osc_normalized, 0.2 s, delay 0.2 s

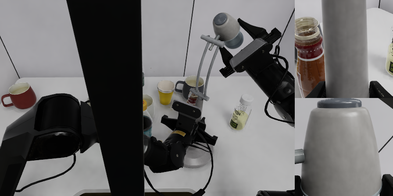R 301 -217 412, 85 44 31, 13 -73 67, 58. L 269 -169 151, 82 -50 -27, -53 -85 -2, 31. Camera -200 -13 653, 75 -1 -66, -2 -100 0

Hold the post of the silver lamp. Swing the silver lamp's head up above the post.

[0.003, 0.001, -0.001, 0.000, 0.000, 0.000, 0.67, 0.000, 0.000, 0.000, 0.000, 0.000, 0.000, 1.00]
